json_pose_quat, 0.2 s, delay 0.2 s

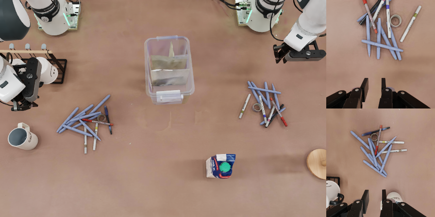R 546 -407 304, -1 2 -100, 100 4 -1, 26. L 330 507 186, 0 -1 -100, 0 -100 1, 26. Camera 860 38 1059, -35 -1 -94, 1 100 -2
{"right": {"position": [0.546, -0.407, 0.304], "rotation": [0.011, -0.693, -0.720, -0.003], "gripper": 0.026}, "left": {"position": [0.330, 0.507, 0.186], "rotation": [0.005, 1.000, 0.001, 0.001], "gripper": 0.026}}

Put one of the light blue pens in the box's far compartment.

{"right": {"position": [0.538, -0.349, 0.187], "rotation": [0.003, -0.394, -0.919, 0.001]}, "left": {"position": [0.334, 0.508, 0.176], "rotation": [0.000, 1.000, -0.012, 0.002]}}
